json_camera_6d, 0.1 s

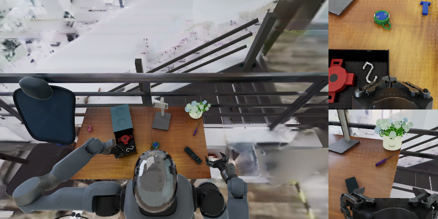R 323 299 1181, -19 -35 91, 97 -22 12, 103. L -267 319 1263, 49 36 79, 27 81 -53, 3. Camera 1268, -1 -55 -84
{"right": {"position": [0.323, 0.299, 1.181], "rotation": [-0.155, -0.910, -0.385, 0.969, -0.216, 0.122], "gripper": 0.103}, "left": {"position": [-0.267, 0.319, 1.263], "rotation": [0.828, -0.472, -0.302, 0.266, 0.806, -0.529], "gripper": 0.003}}

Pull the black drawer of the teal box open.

{"right": {"position": [0.323, 0.299, 1.181], "rotation": [-0.155, -0.910, -0.385, 0.969, -0.216, 0.122], "gripper": 0.103}, "left": {"position": [-0.267, 0.319, 1.263], "rotation": [0.828, -0.471, -0.304, 0.264, 0.806, -0.529], "gripper": 0.000}}
